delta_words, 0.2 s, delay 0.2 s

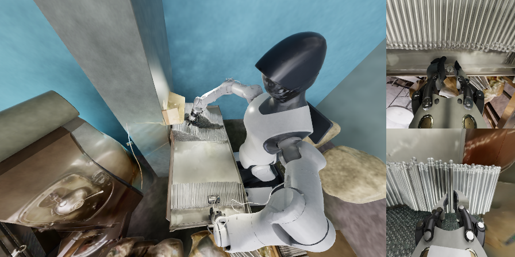R -55 830 730, -46 83 -30, -85 -51 -11, 12. L 133 908 69, -4 92 38, 100 0 9, 17. Camera 1009, 0 77 64, 100 1 0

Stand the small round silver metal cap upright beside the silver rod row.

R tipaway 0 close 2 L down 22 away 2 tipaway 0 close 16
